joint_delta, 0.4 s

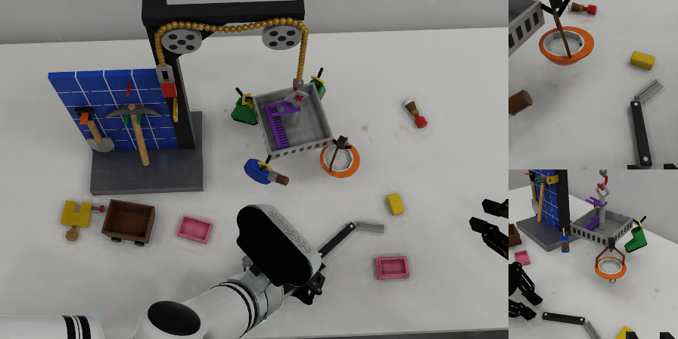R joints 0 63 41 88 -10 25 -128, 304 -240 142, 55 59 -59, 73 -68 0, 23. L joints -39 -109 -10 -81 8 33 109, 289 -33 27, 40 -50 -77, -78 -63 0, 24. Camera 102 53 794, 39 -2 -92, -6 -100 0

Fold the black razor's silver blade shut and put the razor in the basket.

R500500500500500500500499 L471471491552480479500499
